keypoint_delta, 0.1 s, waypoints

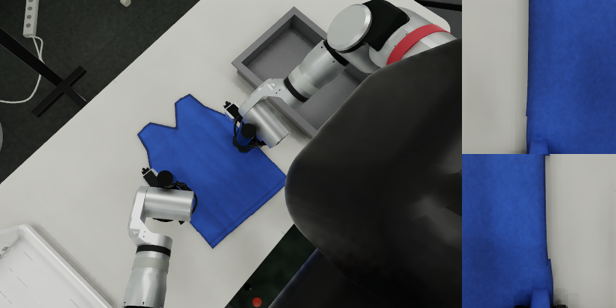R 56 904 266, -8 99 10, 75 -1 66, 12. L -167 902 74, -9 99 11, 75 0 66, 12. Camera 922, 0 97 24, 100 0 0

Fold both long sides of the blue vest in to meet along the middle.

R500500501510500506492500491 L501498501491500492509500507
